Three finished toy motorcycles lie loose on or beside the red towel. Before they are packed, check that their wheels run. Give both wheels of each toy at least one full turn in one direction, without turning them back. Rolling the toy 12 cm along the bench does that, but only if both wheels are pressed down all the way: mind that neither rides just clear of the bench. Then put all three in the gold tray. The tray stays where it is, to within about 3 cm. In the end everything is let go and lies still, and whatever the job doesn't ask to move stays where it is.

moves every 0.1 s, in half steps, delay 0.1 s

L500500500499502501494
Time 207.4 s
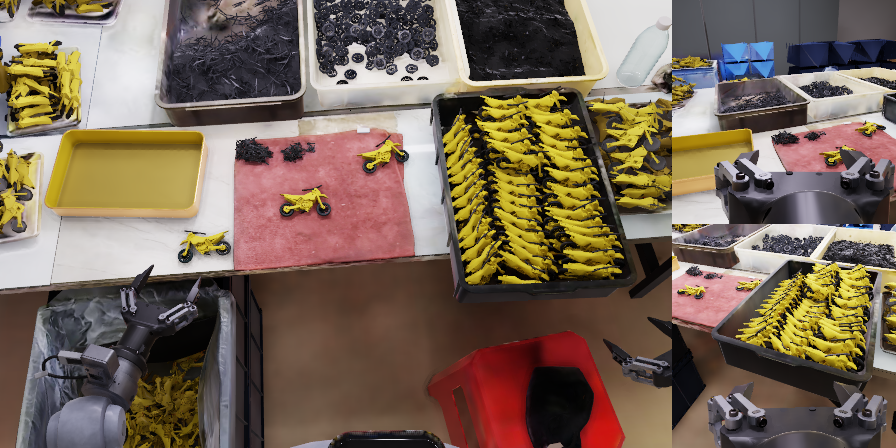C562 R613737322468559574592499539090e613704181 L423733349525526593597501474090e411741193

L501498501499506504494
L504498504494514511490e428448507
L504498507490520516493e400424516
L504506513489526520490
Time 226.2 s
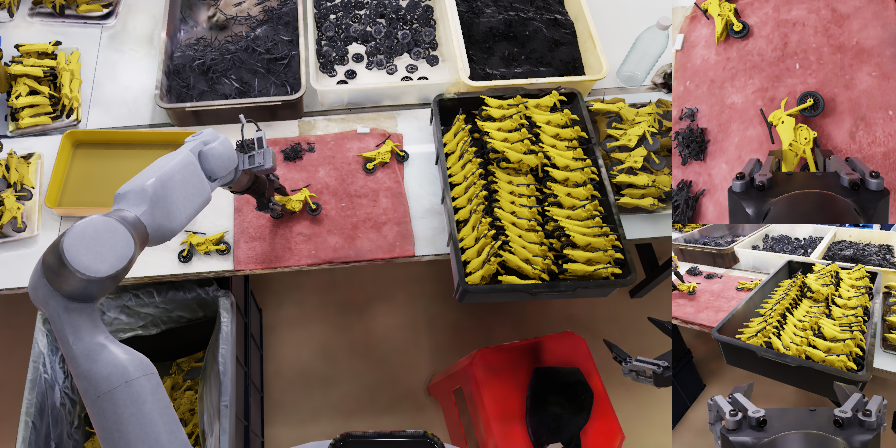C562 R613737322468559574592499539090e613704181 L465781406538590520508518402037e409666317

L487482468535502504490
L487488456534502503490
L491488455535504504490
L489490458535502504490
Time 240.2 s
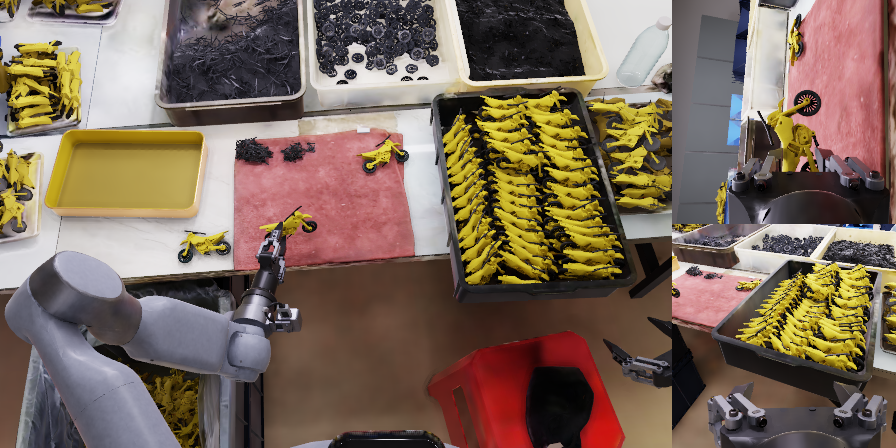C562 R613737322468559574592499539090e613704181 L460771390515528595510595471036e399676312

L456488516494490494490
L456488516494490494490
L442490519490488493490
L429482526491486492490
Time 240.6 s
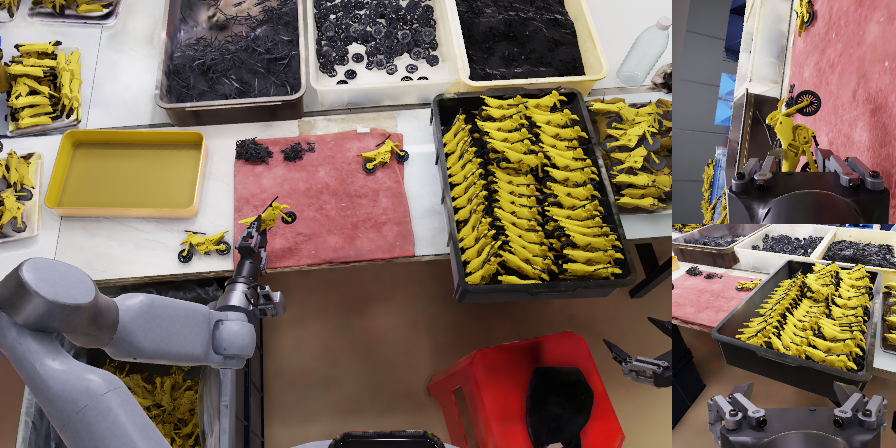C562 R613737322468559574592499539090e613704181 L449769393509534594518592465036e394671307

L455488517496490496490
L453488518496490496490
L439490521490488493490
L424482528490484493490
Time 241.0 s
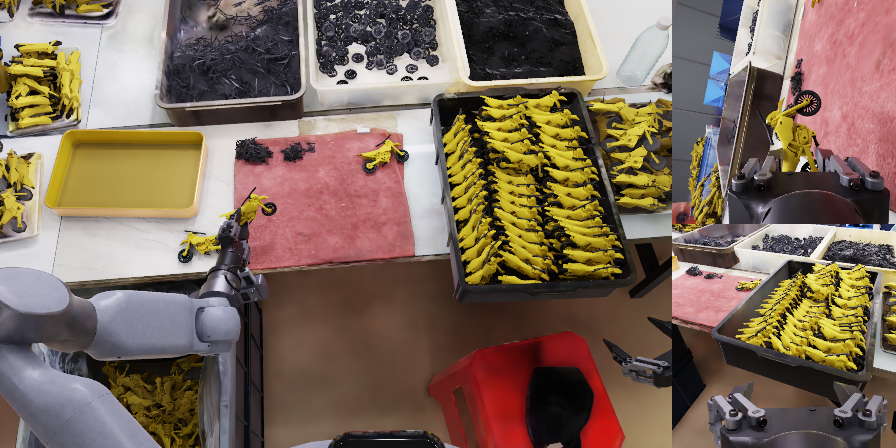C562 R613737322468559574592499539090e613704181 L440768396504538592524589462036e390667302

L452484520496490496490
L455484520496490496490
L441490520490488493490
L427480528491484492490
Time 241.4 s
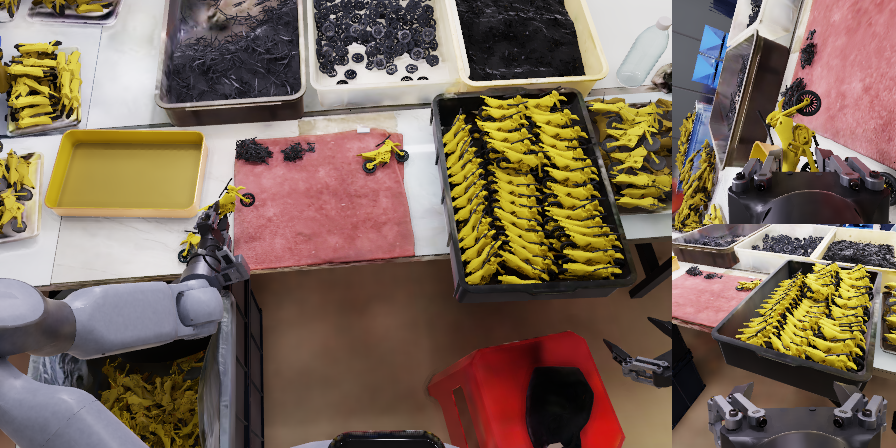C562 R613737322468559574592499539090e613704181 L427766400498546589533585458036e386662296

L449486520496490496490
L452486520496490496490
L438492520490486493490
L424484528493484493490
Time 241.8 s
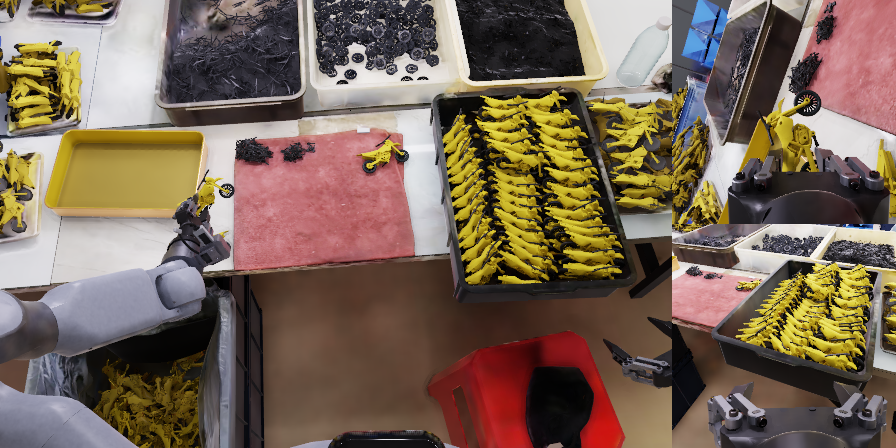C562 R613737322468559574592499539090e613704181 L416765403492552585541580455036e383660291

L451486521496490496490
L449492520494490494490
L436498521490488493490
L421492528492484494490
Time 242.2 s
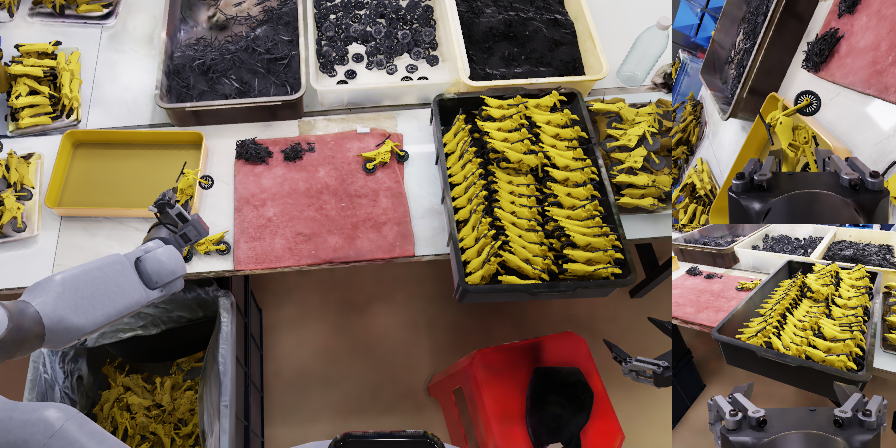C562 R613737322468559574592499539090e613704181 L407764406489557582547575454036e382659289

L449492520497490497490
L451494521496490496490e496506496
L439502521490486493490
L422498527490484493490
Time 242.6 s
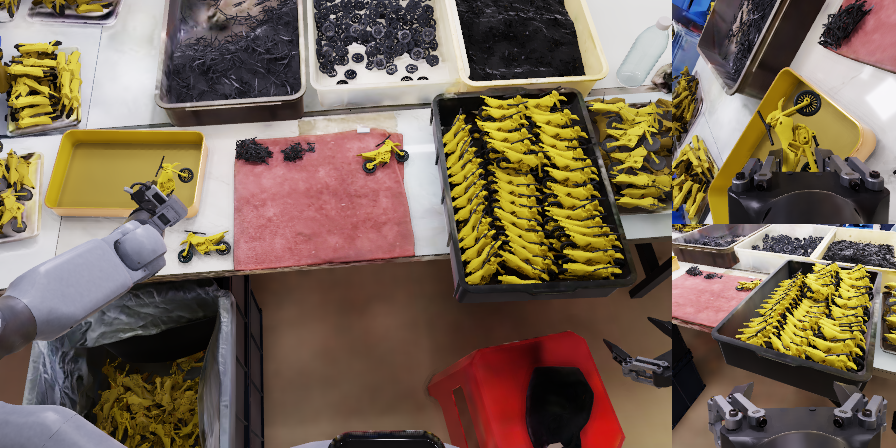C562 R613737322468559574592499539090e613704181 L396764410485562577554570454036e381658288

L451498519494490497490
L449500520496490496490
L442510521490488493490
L422508527492484494490
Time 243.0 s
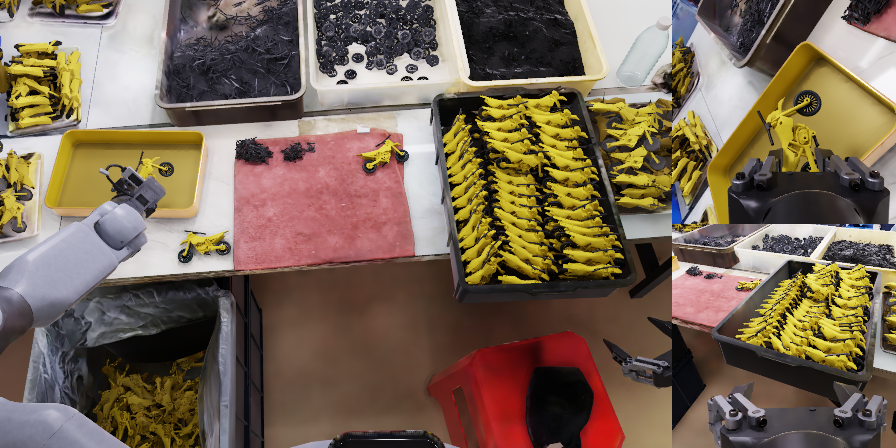C562 R613737322468559574592499539090e613704181 L385765413483568571562564454036e382659289

L448502521494490497490
L449508517494490497490
L441516523492486494490
L427518526490484493490
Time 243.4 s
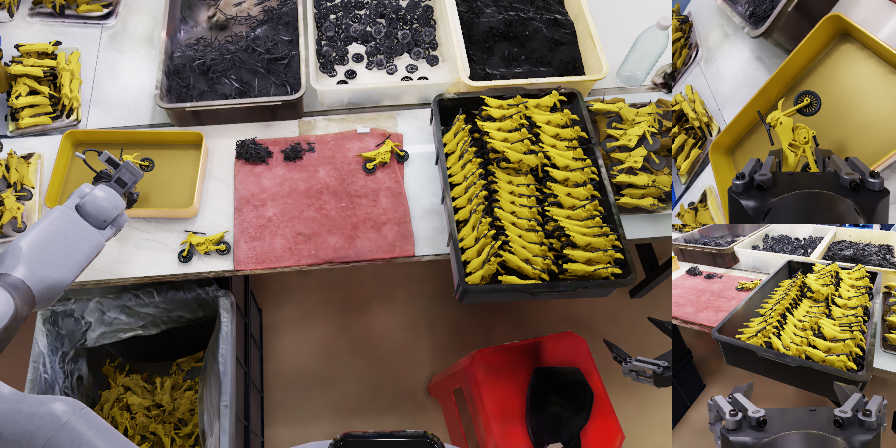C562 R613737322468559574592499539090e613704181 L374768417480573566568558456036e384660293

L446508520494490497490
L445508519494490497490
L441518520490488493490
L428516524492484494490
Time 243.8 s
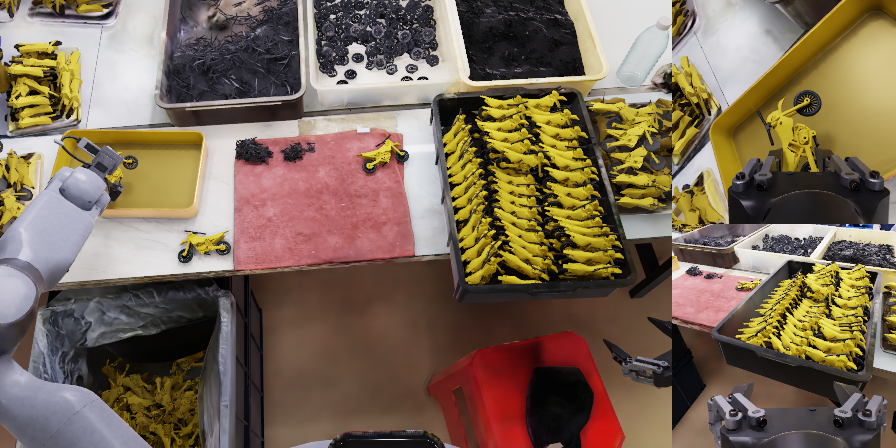C562 R613737322468559574592499539090e613704181 L363771420480578559574552458036e388664299

L448508519496490499490
L462514513497494500490
L469522511496494499490
L469522511496494499490
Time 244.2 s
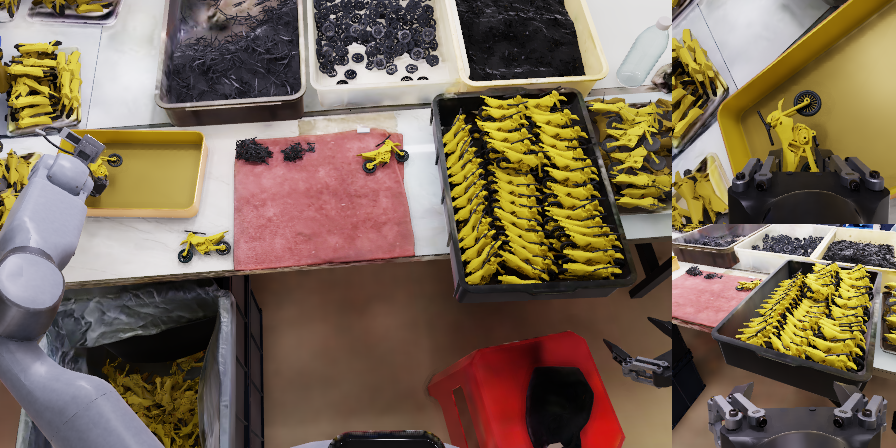C562 R613737322468559574592499539090e613704181 L353776423478582553579547460036e392671305

L476514510499494499490
L483514506
L494516503
L499516501
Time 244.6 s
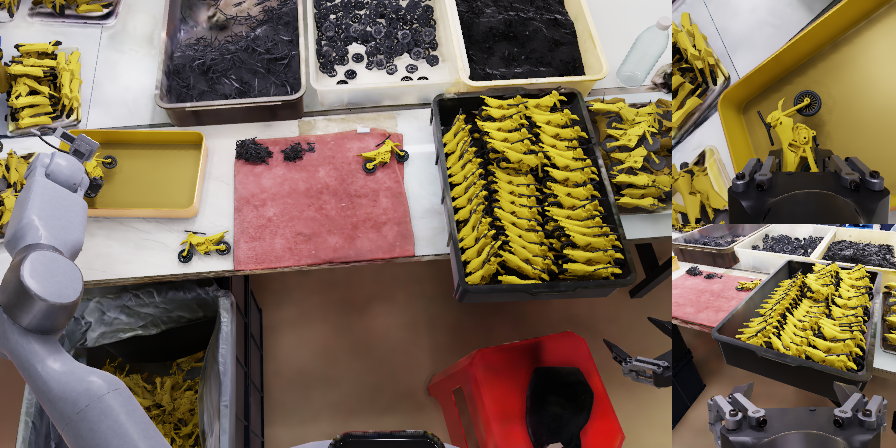C562 R613737322468559574592499539090e613704181 L350779424477582552580546462036e395676308

L500514503
L499514501
L500514503
L500512503
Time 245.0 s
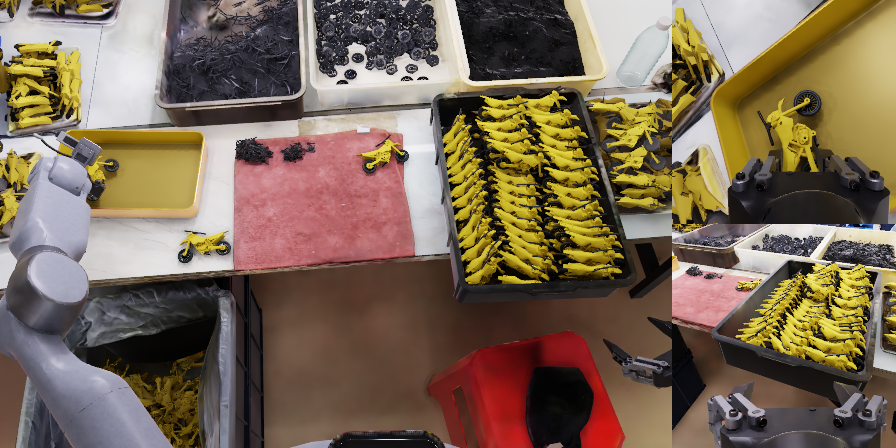C562 R613737322468559574592499539090e613704181 L350782424477582552580546462036e395678309

L500508503500500500517
L500502503500500500517
L500498503500500500514
hold
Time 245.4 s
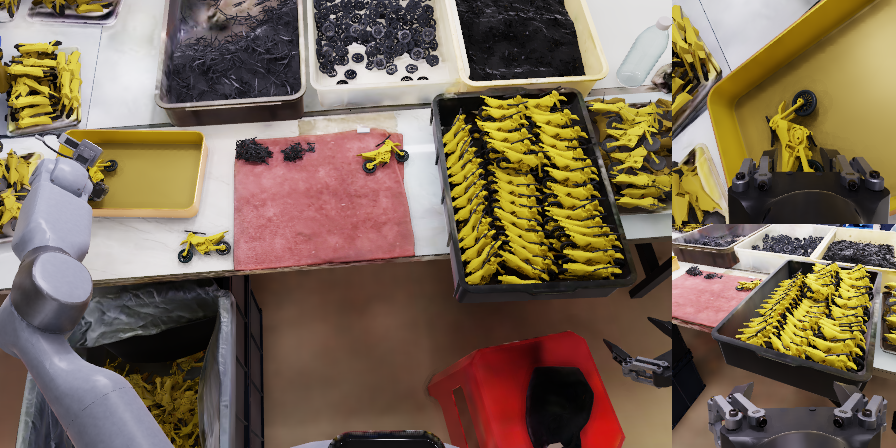C562 R613737322468559574592499539090e613704181 L350783424477582552580546462050e396680309

hold
hold
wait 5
L501494496
L503488494
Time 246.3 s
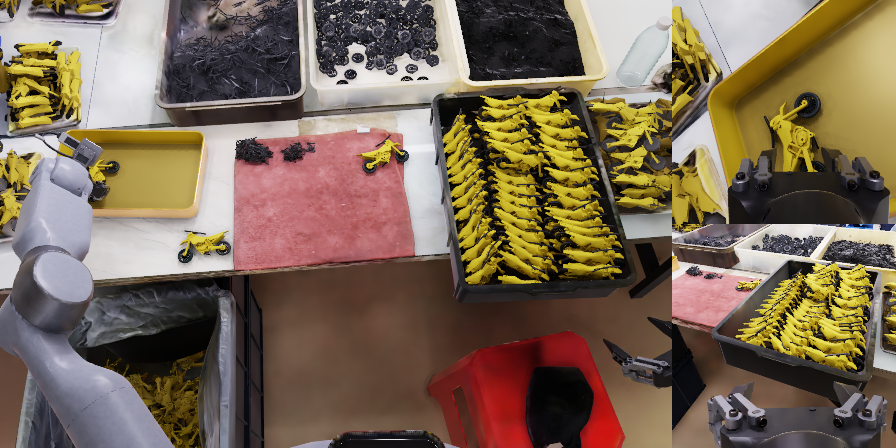C562 R613737322468559574592499539090e613704181 L350783425478583552580546462051e395679309

L508472486500502500500
L515460476500504500500
L537452466497512497500
L556452460494520494500
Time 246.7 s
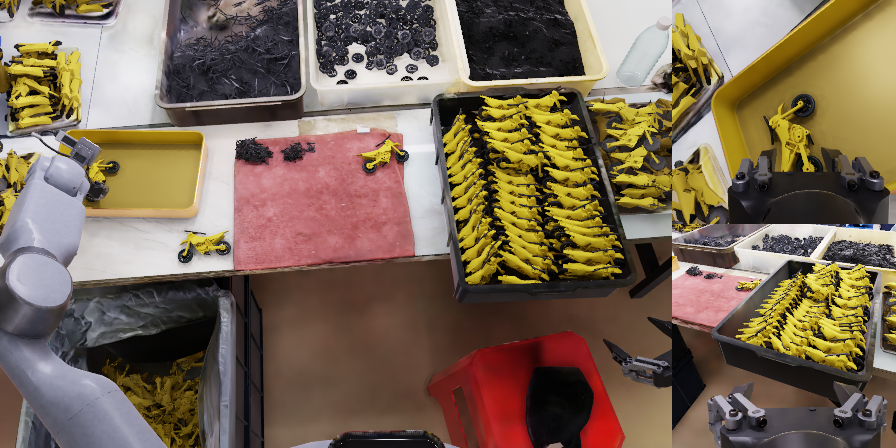C562 R613737322468559574592499539090e613704181 L353777421479583552579545459051e392672305

L566462462491524492500
L565470463491524492500
L556476469493520493500
L555480467496520493500
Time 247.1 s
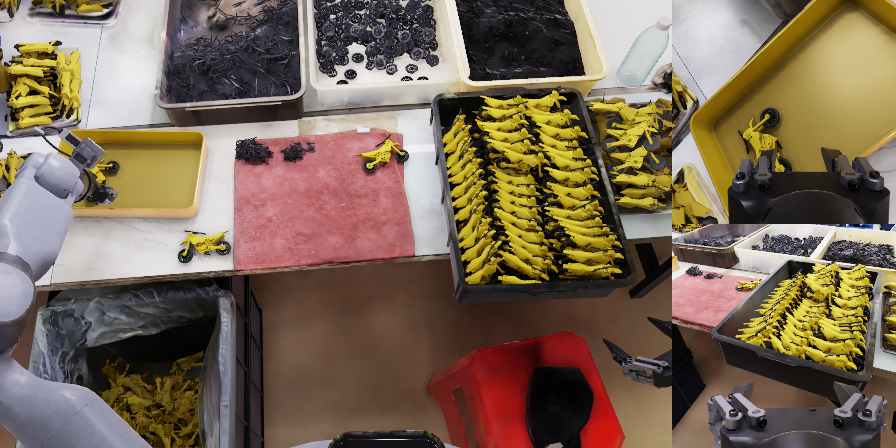C562 R613737322468559574592499539090e613704181 L365769414492587549574538445051e387661298

L561486464494524492500
L554490466493520493500
L554496469494520494500
L562502463493524493500
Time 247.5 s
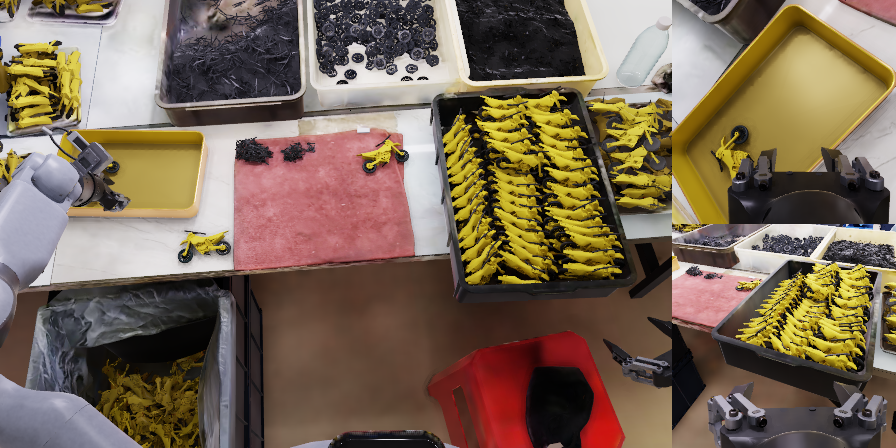C562 R613737322468559574592499539090e613704181 L377766407504589546566532432051e386657293

L552504465493520493500
L554504469493520493500
L558508465493522493500
L552508467493520493500e493502490
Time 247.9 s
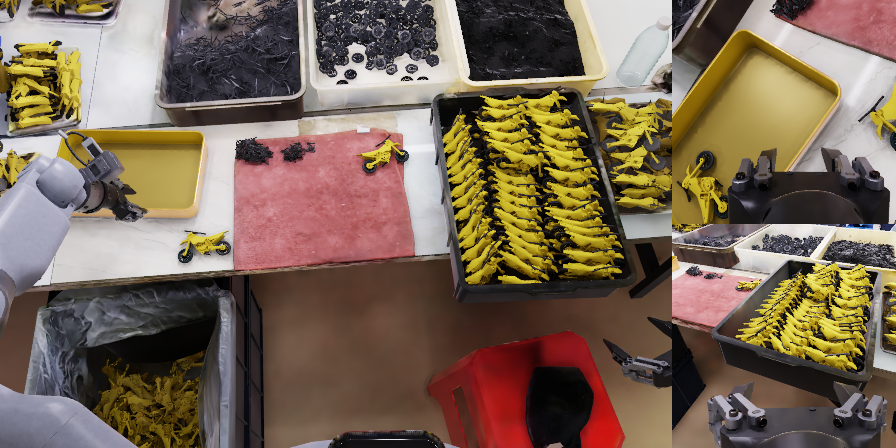C562 R613737322468559574592499539090e613704181 L389767400515591540556525421051e385655291

L552508467493520493500
L561508467494522492500
L556508469494520492500
L554510469493520493500
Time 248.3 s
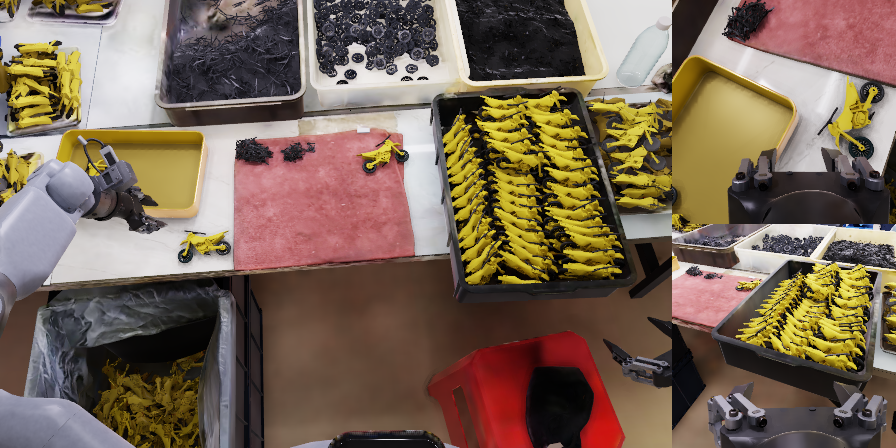C562 R613737322468559574592499539090e613704181 L400769393525591532544519412051e384655290

L555514467494522494500
L554516469494520494500
L531510480496512496500
L525510486497510497500
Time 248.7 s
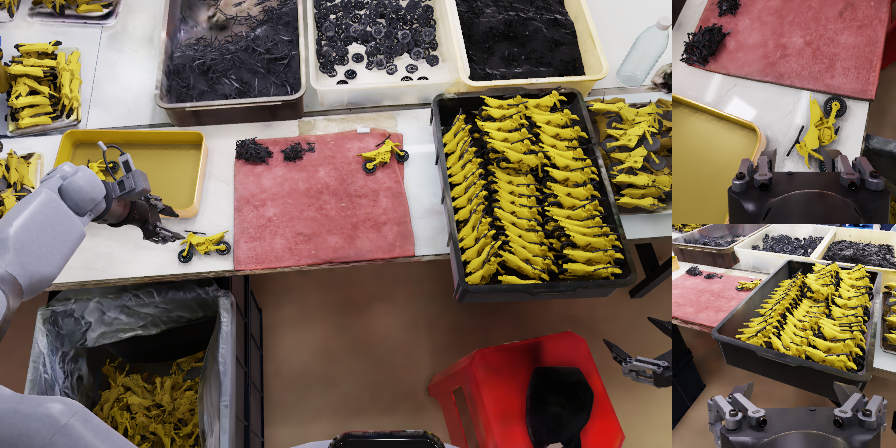C562 R613737322468559574592499539090e613704181 L410771388533591524533513406051e385655291

L527512484497510497500
L528514483497510497500
L523512486497508497500
L520508489497508497500
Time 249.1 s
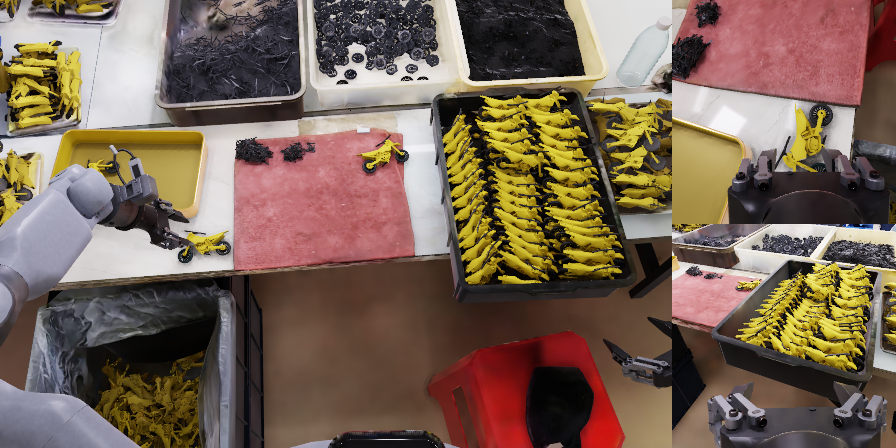C562 R613737322468559574592499539090e613704181 L415773385536591521527511404051e385656293

L516506490497506497500
L508504494
L507506496500504500500
L511506494
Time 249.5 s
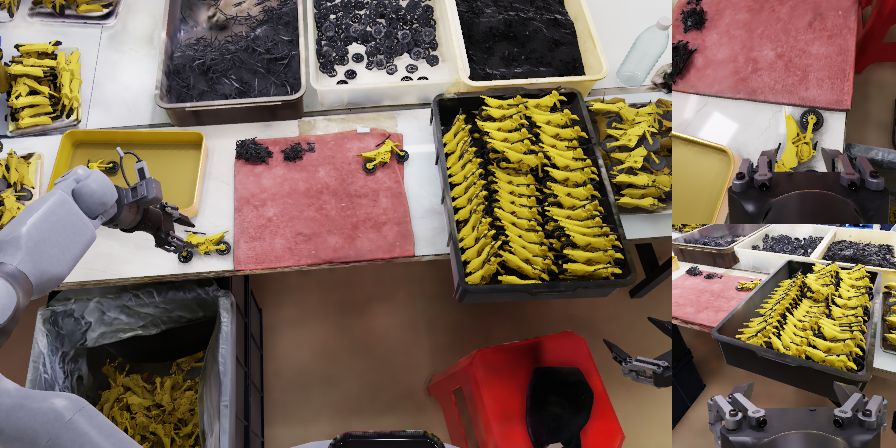C562 R613737322468559574592499539090e613704181 L417775383538591518524509403051e386656294

L514506494499504499500
L510504496
L504502499
hold
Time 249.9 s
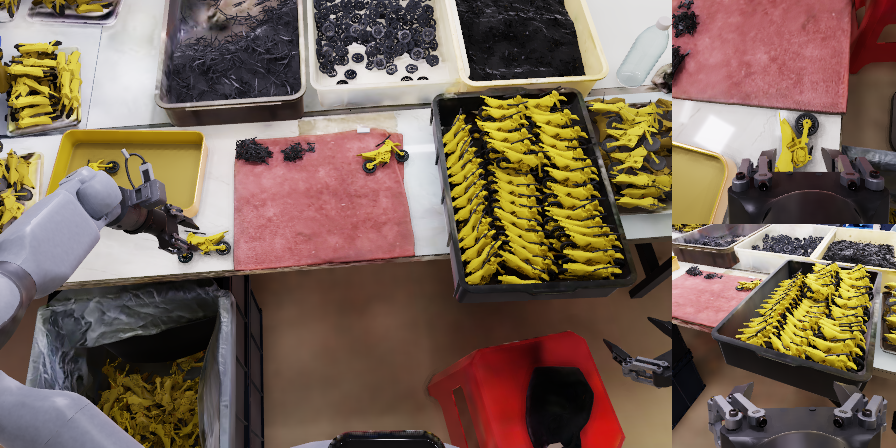C562 R613737322468559574592499539090e613704181 L419776382539591516522508403051e386656294

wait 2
L503508503
L506514506
L509522511
L509524514
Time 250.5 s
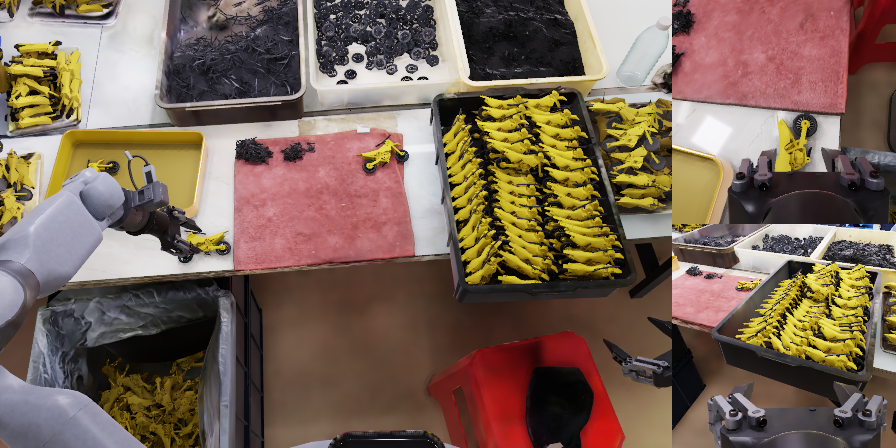C562 R613737322468559574592499539090e613704181 L420778382539591516521508403051e387657296

L507524510
L506518508
L506514508
L506512508
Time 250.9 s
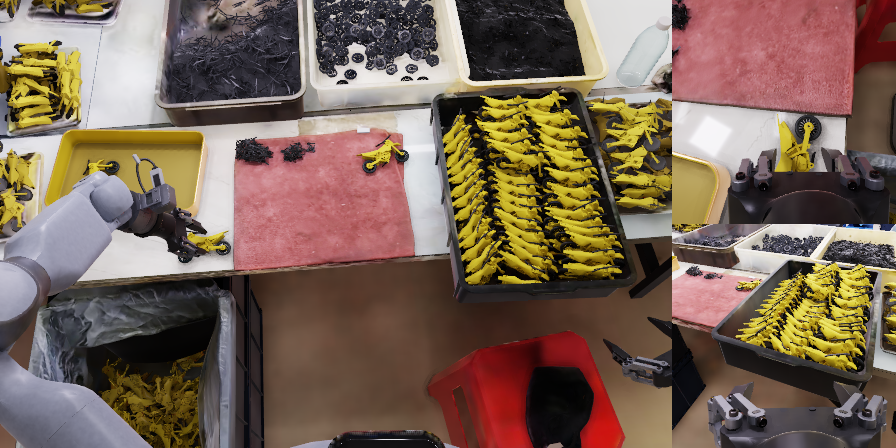C562 R613737322468559574592499539090e613704181 L422782384539591516521508403051e389660298

L504512507
L501508507
L501508507
L503510508
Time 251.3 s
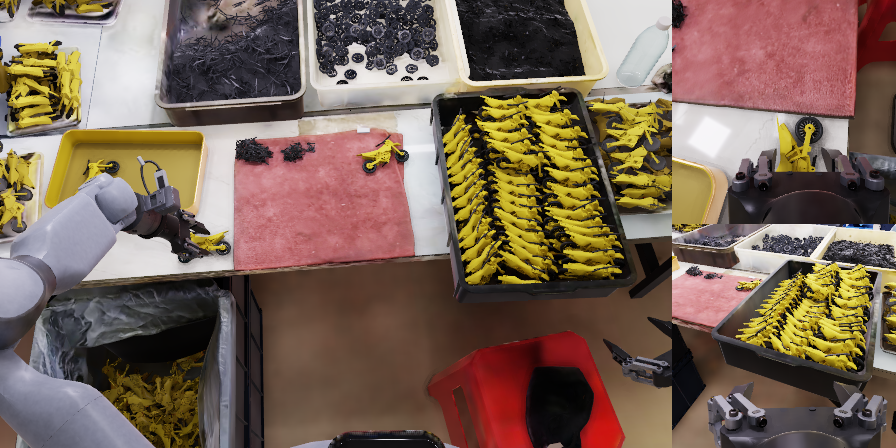C562 R613737322468559574592499539090e613704181 L423785384539591516521508403051e389661300

L503506506
L500502506
L499498507
L500498506
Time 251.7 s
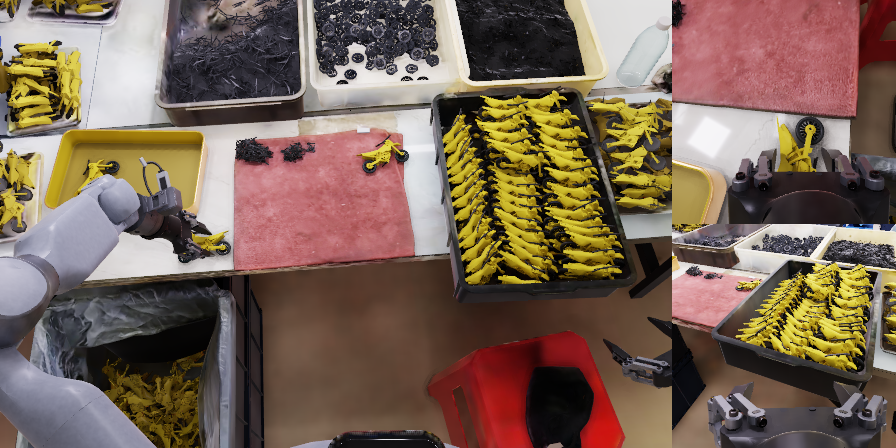C562 R613737322468559574592499539090e613704181 L423786384539591516521508403051e390662300

L500498506
L500498506
L500498506
L499498504
L499498504
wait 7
L499500501500500500490
L497500503500500500490
L496502501500500500492
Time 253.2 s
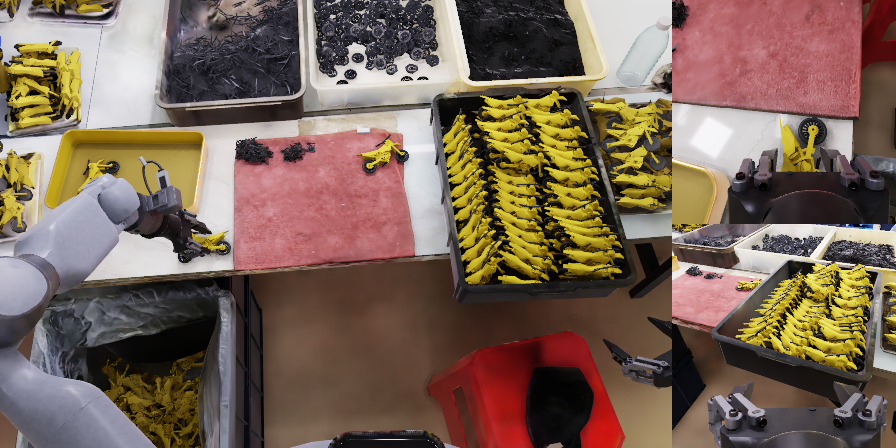C562 R613737322468559574592499539090e613704181 L423785385539591517521509403046e390661300

L497502497
L499502496499500499460
L499502496499500499460
L497502497500500500463
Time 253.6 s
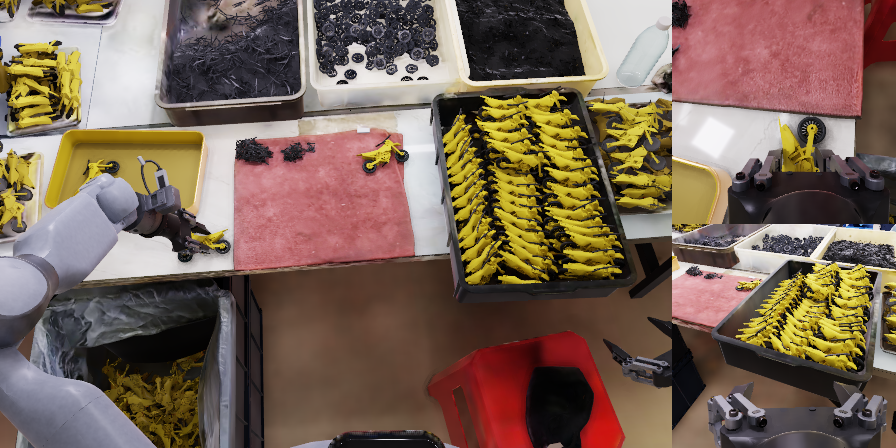C562 R613737322468559574592499539090e613704181 L423785386539590517522509403037e390662300

L499502496499500501464
L499502496499500501464
L500502497
L501502496
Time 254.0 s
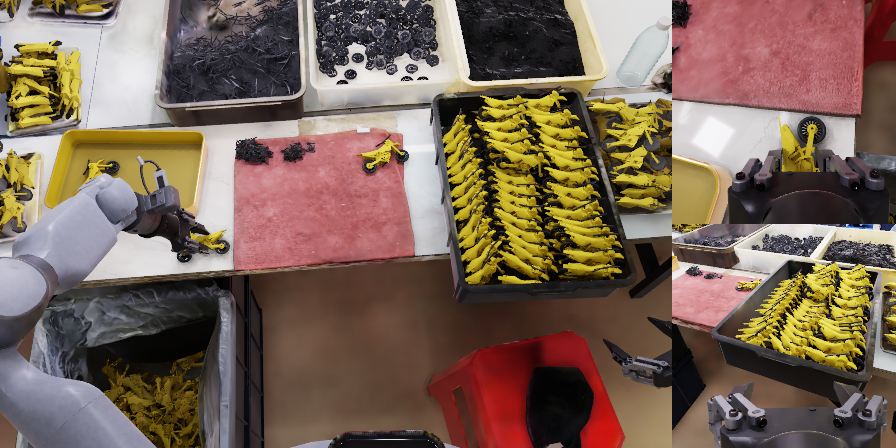C562 R613737322468559574592499539090e613704181 L423785385539591517522509403037e390662300

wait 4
L499498499
L499496499
L500492500
L501490499
